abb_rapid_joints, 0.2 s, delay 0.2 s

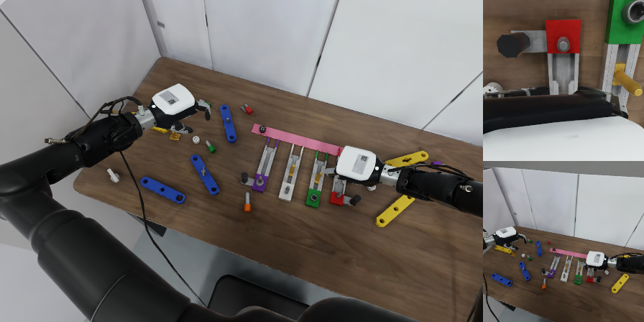R joints -76 -32 130 24 -22 -10 -40, 465 -87 17, 1 1 -100, -1 100 1, 35, tips -47 130 170, -44 181 167, -39 122 101, -55 121 97, -76 122 92. L joints -34 77 -61 9 10 -16 16, 447 353 134, 13 -34 -93, 73 -60 32, 46, tips 31 124 178, 29 187 176, 27 120 107, 46 120 106, 67 124 106. Camera 56 99 807, 42 13 -90, 31 -95 0
T_ROB_R: MoveAbsJ [-76.3,-31.6,130.1,23.9,-22.3,-9.8,-40.1], vmax, fine, tool0;
T_ROB_R: g_MoveTo 35.5;
T_ROB_R: Set_thumb [-47.3,129.7,169.6];
T_ROB_R: Set_index [-43.5,181.1,166.7];
T_ROB_R: Set_middle [-39.2,121.9,100.5];
T_ROB_R: Set_ring [-55.3,121.4,96.5];
T_ROB_R: Set_little [-76.0,121.6,91.6];
T_ROB_L: MoveAbsJ [-34.1,77.1,-61.2,8.9,10.2,-16.2,16.3], vmax, fine, tool0;
T_ROB_L: g_MoveTo 46.4;
T_ROB_L: Set_thumb [30.7,123.7,178.2];
T_ROB_L: Set_index [28.7,187.1,175.7];
T_ROB_L: Set_middle [27.4,120.3,106.9];
T_ROB_L: Set_ring [46.2,119.6,106.3];
T_ROB_L: Set_little [66.5,124.0,105.7];

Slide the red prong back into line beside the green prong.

T_ROB_R: MoveAbsJ [-77.7,-34.7,130.7,16.3,-22.8,-5.8,-38.7], vmax, fine, tool0;
T_ROB_R: g_MoveTo 19.6;
T_ROB_R: Set_index [-43.5,181.0,166.6];
T_ROB_L: MoveAbsJ [-34.1,77.2,-61.2,9.0,10.3,-16.2,16.3], vmax, fine, tool0;
T_ROB_L: g_MoveTo 45.1;
T_ROB_L: Set_thumb [30.7,123.3,178.3];
T_ROB_L: Set_index [28.7,187.3,175.7];
